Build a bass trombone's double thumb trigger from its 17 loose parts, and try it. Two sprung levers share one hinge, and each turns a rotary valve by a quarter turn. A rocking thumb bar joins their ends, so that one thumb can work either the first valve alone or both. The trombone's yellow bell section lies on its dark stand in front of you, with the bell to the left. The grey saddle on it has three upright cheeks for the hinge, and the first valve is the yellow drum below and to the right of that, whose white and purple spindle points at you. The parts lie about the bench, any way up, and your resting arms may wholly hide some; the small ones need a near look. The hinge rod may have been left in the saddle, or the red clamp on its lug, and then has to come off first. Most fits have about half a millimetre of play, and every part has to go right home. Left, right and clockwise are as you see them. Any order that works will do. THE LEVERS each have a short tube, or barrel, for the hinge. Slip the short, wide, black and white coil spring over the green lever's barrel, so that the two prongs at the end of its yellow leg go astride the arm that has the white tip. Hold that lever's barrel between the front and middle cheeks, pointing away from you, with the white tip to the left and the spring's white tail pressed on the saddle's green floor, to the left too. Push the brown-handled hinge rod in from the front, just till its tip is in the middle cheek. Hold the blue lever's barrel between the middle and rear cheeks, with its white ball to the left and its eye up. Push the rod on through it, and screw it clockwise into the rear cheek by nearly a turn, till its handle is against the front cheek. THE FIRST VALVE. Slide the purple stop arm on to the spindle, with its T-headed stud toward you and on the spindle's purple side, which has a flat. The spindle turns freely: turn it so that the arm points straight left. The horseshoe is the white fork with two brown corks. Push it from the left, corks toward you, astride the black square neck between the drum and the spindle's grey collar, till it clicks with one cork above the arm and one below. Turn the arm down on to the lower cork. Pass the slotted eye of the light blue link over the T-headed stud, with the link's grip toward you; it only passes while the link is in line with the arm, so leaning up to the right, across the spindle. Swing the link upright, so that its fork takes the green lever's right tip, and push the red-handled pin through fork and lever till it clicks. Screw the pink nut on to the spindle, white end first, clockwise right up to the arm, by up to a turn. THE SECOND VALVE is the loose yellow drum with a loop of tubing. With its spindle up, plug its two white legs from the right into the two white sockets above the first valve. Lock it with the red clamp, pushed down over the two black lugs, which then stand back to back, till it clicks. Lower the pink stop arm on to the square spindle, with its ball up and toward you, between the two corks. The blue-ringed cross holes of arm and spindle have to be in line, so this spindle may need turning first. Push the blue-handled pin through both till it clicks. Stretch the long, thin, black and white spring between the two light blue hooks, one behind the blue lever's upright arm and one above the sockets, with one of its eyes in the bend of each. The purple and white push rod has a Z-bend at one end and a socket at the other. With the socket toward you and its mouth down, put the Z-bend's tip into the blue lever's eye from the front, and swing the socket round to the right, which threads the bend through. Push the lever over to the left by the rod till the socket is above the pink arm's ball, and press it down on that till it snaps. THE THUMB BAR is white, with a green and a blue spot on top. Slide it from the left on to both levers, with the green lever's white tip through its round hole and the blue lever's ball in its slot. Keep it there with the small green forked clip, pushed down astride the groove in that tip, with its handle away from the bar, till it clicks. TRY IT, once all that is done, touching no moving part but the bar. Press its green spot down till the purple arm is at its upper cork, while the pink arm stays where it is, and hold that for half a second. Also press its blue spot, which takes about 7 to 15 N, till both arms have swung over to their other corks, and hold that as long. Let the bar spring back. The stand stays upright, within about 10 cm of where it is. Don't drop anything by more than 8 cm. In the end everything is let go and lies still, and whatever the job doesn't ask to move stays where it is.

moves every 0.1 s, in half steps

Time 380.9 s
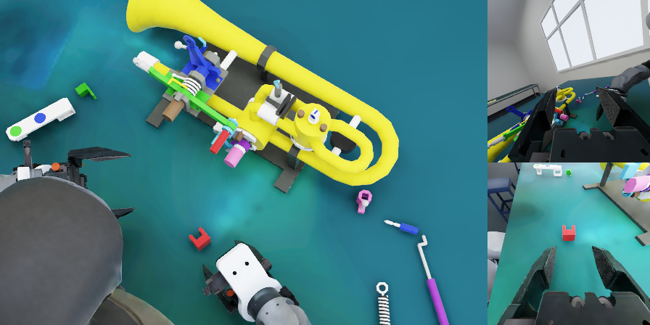C569 R489729302447551568578497562053e514693226 L465680313597477503510527404061e391694277

R490502494
R493502495
R496500497
hold
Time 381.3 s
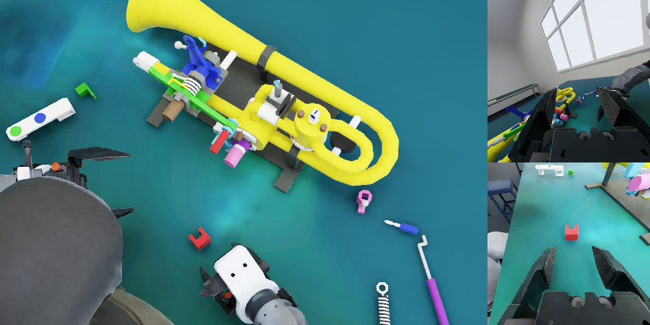C569 R488730302446551568578499563053e513693226 L465680313597477503510527404061e391694277

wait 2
R496492502507500505500
R490484503514500511500
R495488503511500508500
R501496502
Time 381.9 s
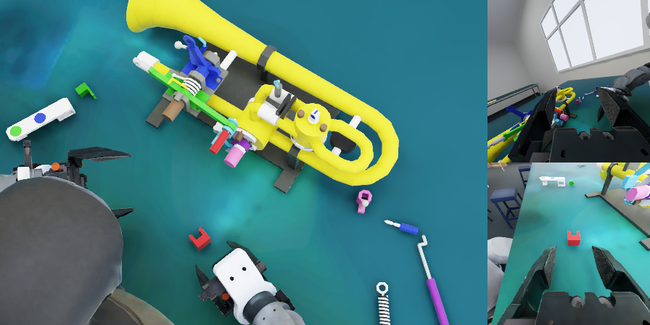C569 R487728302444544570578499563053e512694225 L465680313597477503510527404061e391694277

hold
R503502501
R504500503
hold
hold
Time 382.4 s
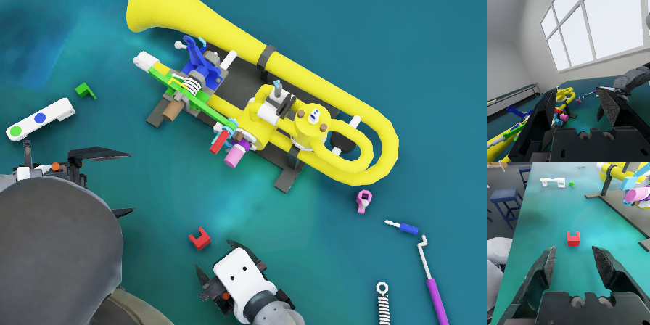C569 R487727302444544570578498563053e512694225 L465680313597477503510527404061e391694277

hold
hold
hold
R490508512504502498486
R480518523504504496486
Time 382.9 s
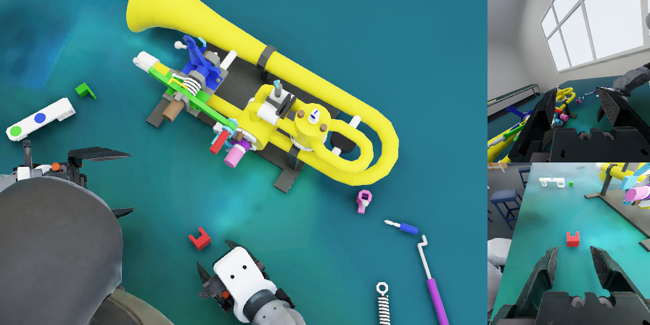C569 R486728303444543571578498562044e512695226 L465680313597477503510527404061e391694277

R476522528505504493492
R479524524504502494500
R481522521
R482518518
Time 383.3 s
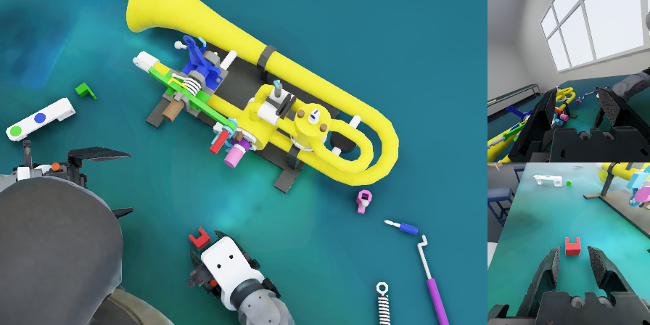C569 R483731308446542573579495561040e509698230 L465680313597477503510527404061e391694277

R487510511
R493508504
R496504500499500498468
R496502500499500498468
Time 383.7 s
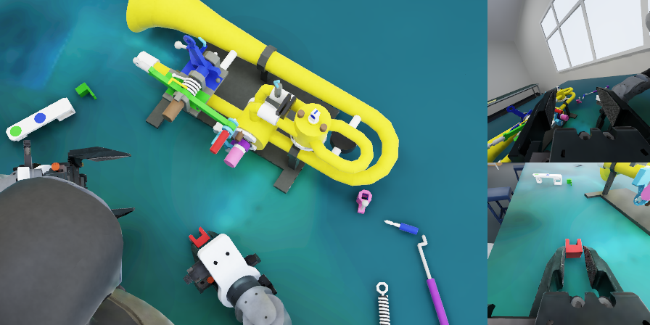C569 R482732309446543573579496561025e509699231 L465680313597477503510527404061e391694277

R496500500501498497483
R496500500501498497485
R497500499501498497485
R497500499500500500485
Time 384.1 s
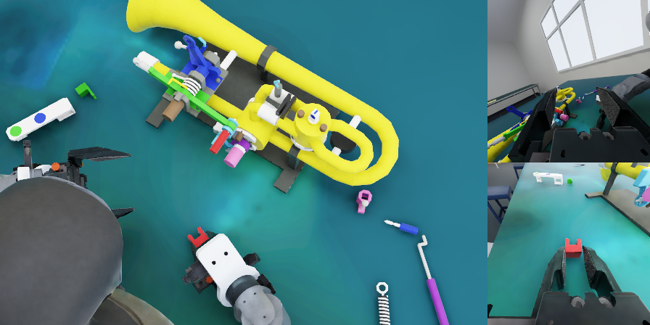C569 R482732309446543572579495561023e509699231 L465680313597477503510527404061e391694277

R500478500
R500454500
R500436500
R498432501
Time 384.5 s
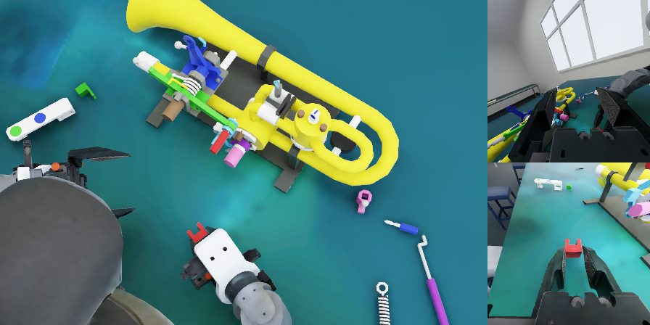C569 R482725309447544573579494561023e510698230 L465680313597477503510527404061e391694277

R500456500
R500478500
R500492500
R500496500
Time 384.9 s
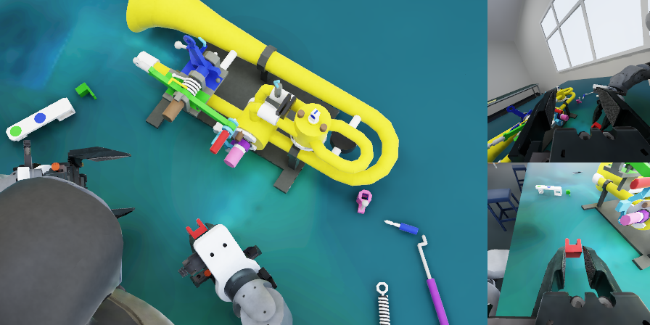C569 R482722309448544573579494560023e511698230 L465680313597477503510527404061e391694277

R500496500
hold
hold
hold
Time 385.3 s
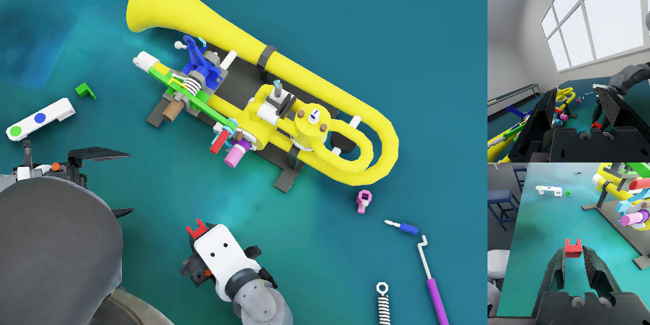C569 R482721309447544573579495561023e511698230 L465680313597477503510527404061e391694277

hold
hold
hold
R496472500509488504490 L504496498503512501479
R492444497519478506490 L509492496506524504479
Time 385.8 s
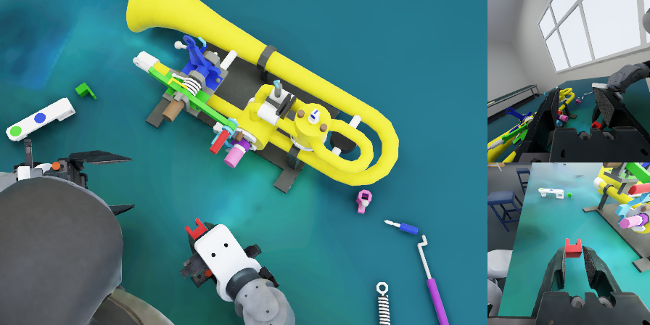C569 R482720309445542572578495562023e511698230 L465680313597477501508528404051e391694278

R490422498525472510490 L511488495506532504489
R487416497526472512490 L511492495504534504500
R489416496527470513490 L511492495504534504500
R491418496527470513490 L509492496504534504500
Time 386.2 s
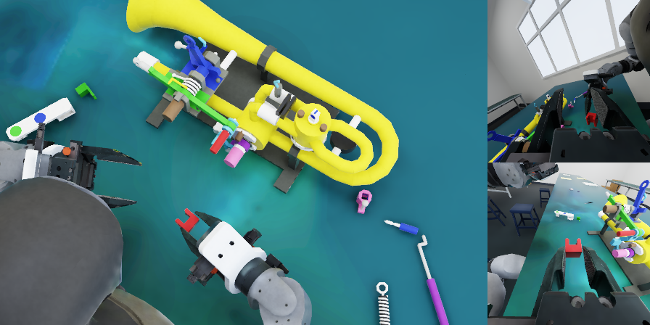C569 R479705308429526565565488575023e516696233 L467677311595480477484534407041e392694289

R492420497526472512490 L509492496503534505500
R494422496524472513490 L509492496503534505500
R493422495524472513490 L506496499502522504500
R496422496524472513490 L503500501499510503500
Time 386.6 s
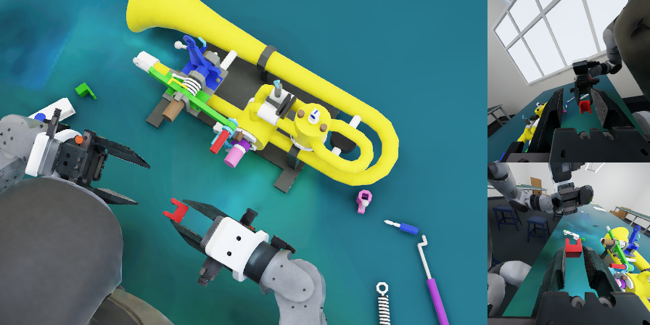C569 R477690307416510553550479584023e519696238 L469676310590483460468536412041e395694297

R499452498515484508490
R500458500513486507490
R500458500513486507490 L499496503
R500454500515484508490 L500496504
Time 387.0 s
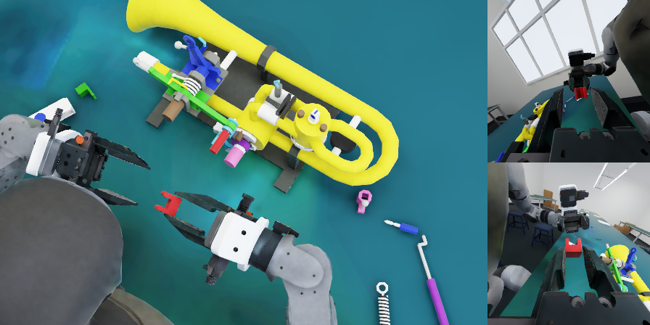C569 R476682307410502544541472587023e521696243 L469676310590483459467535412041e395694298

R503470501510490506490 L499498503
R503474501507492505490 L501498502
R504476503506494504490
R502476504506494504490
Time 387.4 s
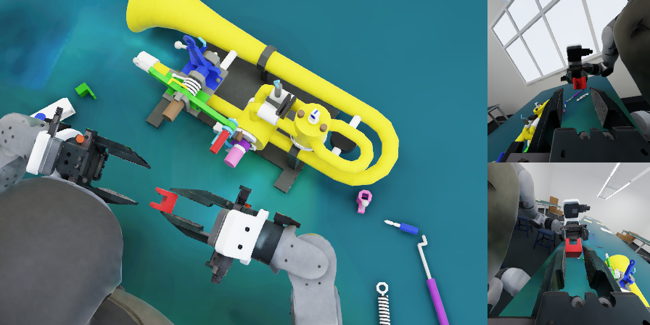C569 R476677306407497538537469588023e522696246 L469676310590483459467535413041e395694298

R504480503504496504490
R504484504504496504490
R504484504504496503490
R503484505504496503490
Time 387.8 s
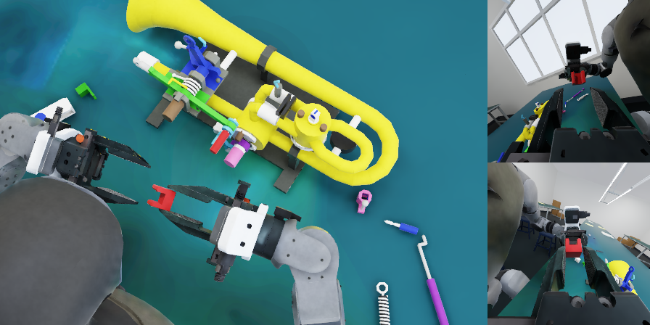C569 R475674306406494534534466588023e523696248 L469676311590483459467535412041e395694298

R504484503504496503490
R504490504
R505494506
R505496506
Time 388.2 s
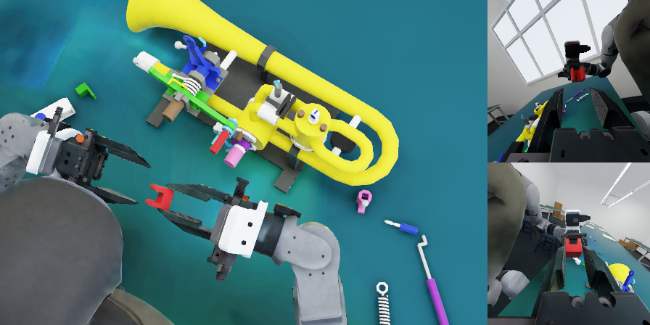C569 R475673306405493532532466588023e523695249 L469676311590483459467536413041e395694298

R505496506
R505496506
R505498506
R504498504
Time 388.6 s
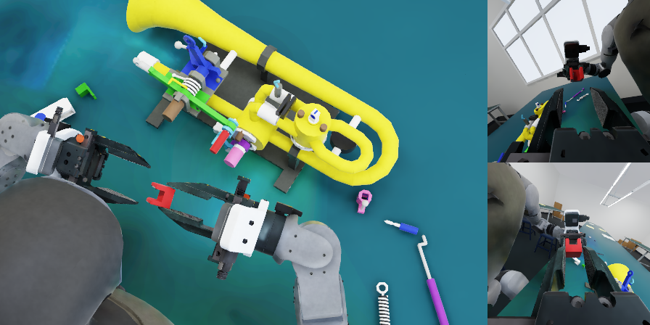C569 R476672306406493532532466588023e523695250 L469676311590483459467536413041e395694298

R502498504
hold
hold
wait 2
L508496494
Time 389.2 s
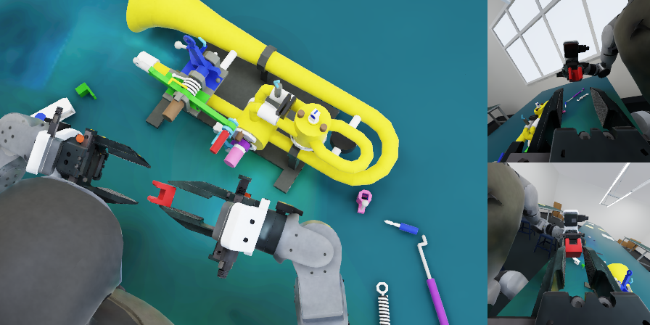C569 R476672306406493533533466588023e523695250 L469676311590483459467536412041e395694298

L517492489
L521492485499500498500
L520496486
L513498489
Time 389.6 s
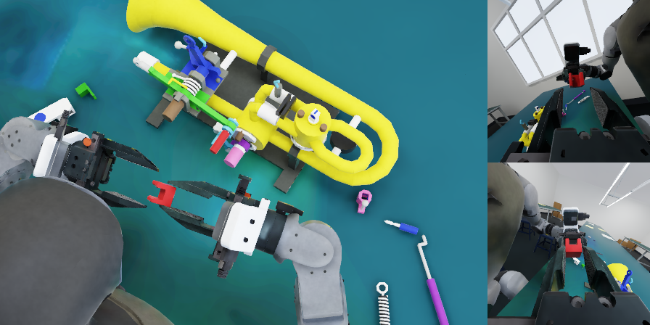C569 R476672306406493533533466588023e523695250 L472674309590482460468536412041e396694299

L512498492
L514498493
L516498492
L517500489
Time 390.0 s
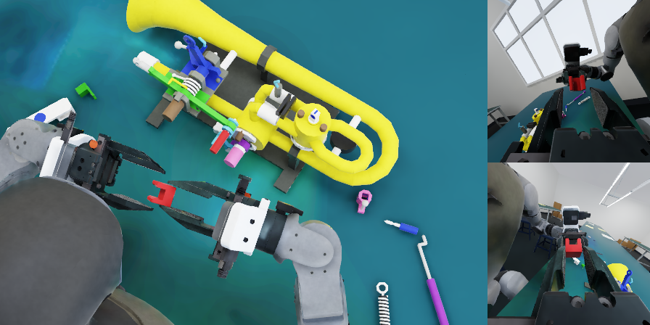C569 R476672306406493533533466588023e523695250 L474673308590482460468536412041e397694299

L512502492
L506502495
L504502498
L501502497500500500468
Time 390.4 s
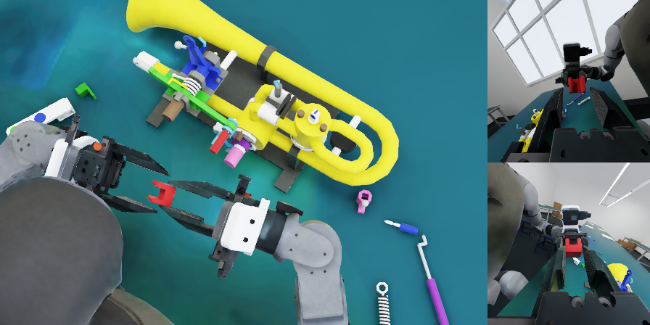C569 R476672306406493533533466588023e523695250 L475673307590482460468536412034e397695300

L501502497500500500468
L502502499500500500482
L501502497500502500486
L501502497500502500486
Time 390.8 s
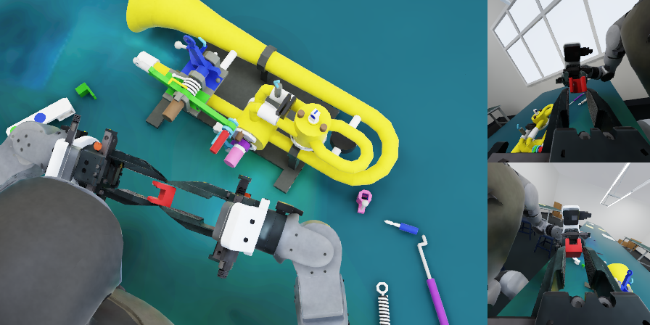C569 R476672306406493532533466588023e523695250 L475673307590482460468536412024e397695300

L501502497500502500486
hold
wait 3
R500500500500500500514
R500500500501500502510
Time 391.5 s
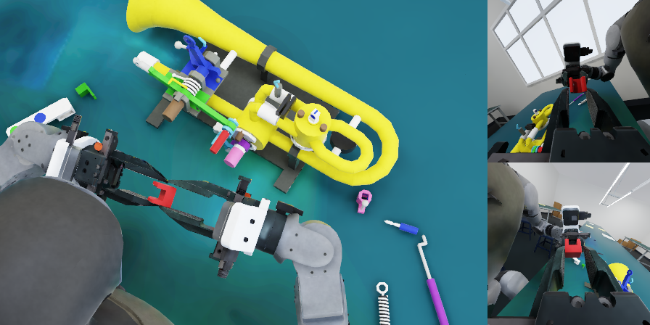C569 R476672306406493533533466588029e523695250 L475674307590482460468535412024e397695300

R500500500501500502506
hold
hold
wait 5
R517502494
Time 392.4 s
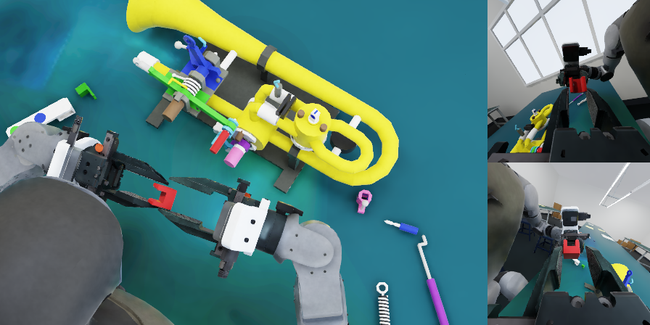C569 R476672306406492532533466588032e523695249 L475674307590483459467536413023e398695300

R536504487
R560510486495512498500 L507502510514500506490
R572512487488520499500 L515506517529502512490
R578518490483528497500 L522514522538504519490
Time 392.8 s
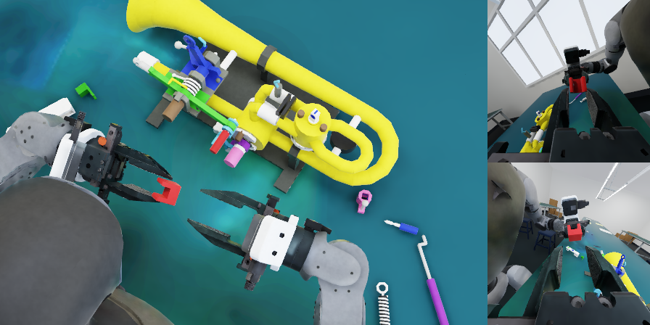C569 R486676304409496540540472587032e523693242 L477673308589490456465545418023e399693304

R579518492481532498500 L523520524539504521490
R579520492479536499500 L523522524539502521490
R579522492479536499500 L521522525539502521490
R580522494479536497500 L521522525539502521490
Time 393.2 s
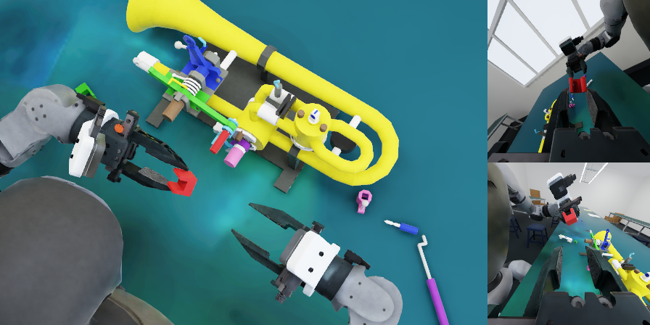C569 R499681302419505559557484580032e523689232 L481675312588510453457560432023e404689312

R580522494479536497500 L521522528539502521490
R581522493479536497500 L521522528540502522490
R581524493479538497500 L521520529540500522490
R555512497486524498500 L521520529539500521490
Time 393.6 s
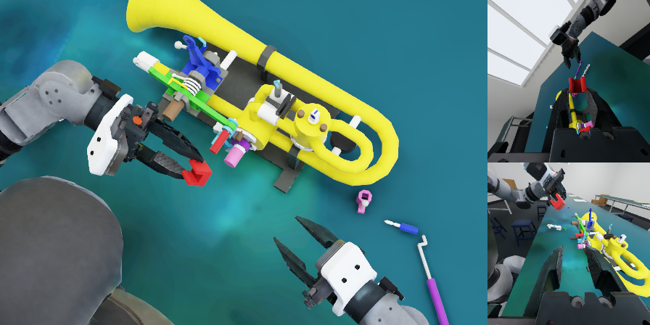C569 R512687300433515572572493569032e522686227 L485677315584531456448570451023e409685319

R527502500495512498500 L521520529541500520490
R510496502 L521518529541502520490
R507494501 L521516529541502520490
R504496500 L522514531540502518490
